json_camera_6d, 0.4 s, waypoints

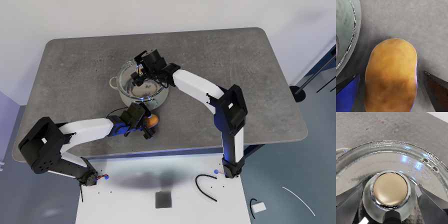R -121 -179 871, -53 -19 83, 72 -62 32, 65. L -94 49 922, 38 0 92, 60 76 -25, 77. Camera 867, -1 -46 -89
{"right": {"position": [-0.121, -0.179, 0.871], "rotation": [-0.452, -0.762, -0.463, 0.719, -0.618, 0.317], "gripper": 0.065}, "left": {"position": [-0.094, 0.049, 0.922], "rotation": [0.702, -0.649, -0.295, 0.600, 0.761, -0.246], "gripper": 0.077}}

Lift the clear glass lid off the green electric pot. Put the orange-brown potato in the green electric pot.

{"right": {"position": [-0.122, -0.181, 0.871], "rotation": [-0.444, -0.764, -0.468, 0.725, -0.613, 0.315], "gripper": 0.064}, "left": {"position": [-0.093, 0.046, 0.921], "rotation": [0.695, -0.646, -0.314, 0.600, 0.763, -0.241], "gripper": 0.076}}
